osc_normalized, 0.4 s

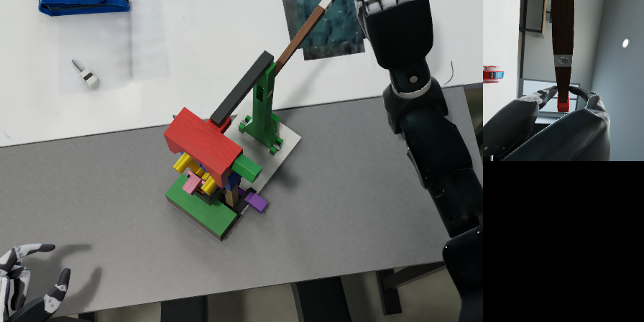R 638 -170 259, 96 28 9, -13 12 98, 16, tips 19 95 171, 20 132 188, 2 93 123, -16 98 125, -34 101 121. L 318 250 156, 47 -88 -8, 76 36 53, 30, tips 11 91 169, 14 141 181, 20 94 118, 37 92 111, 53 94 119. Camera 182 26 1018, 27 -3 -96, -11 -99 0

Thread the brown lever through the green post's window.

[-0.029, 0.009, 0.000, 0.000, -0.003, -0.014, 1.00, 0.000, 0.000, 0.000, 0.000, 0.000, 0.000, 0.000, 0.000, 0.000, 0.000, 0.000, 0.000, 0.000, 0.000, 0.000, 0.000, 0.000, 0.000, 0.000, 0.000, 0.000, 0.24, 0.000, 0.000, 0.000, 0.000, 0.000, 0.000, 0.000, 0.000, 0.000, 0.000, 0.000, 0.000, 0.000, 0.000, 0.000]
